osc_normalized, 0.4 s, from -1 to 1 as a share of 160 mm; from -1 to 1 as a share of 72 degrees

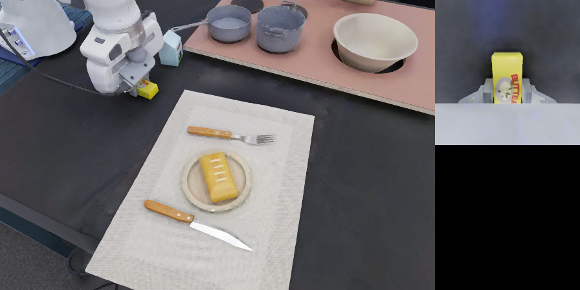R 342 -65 19, 0 0 -100, 8 100 0, 34. Camera 727 -454 481, -25 53 -81, 92 40 -2

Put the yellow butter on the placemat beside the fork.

[0.336, 0.010, 0.311, -0.004, 0.003, 0.008, 0.65]
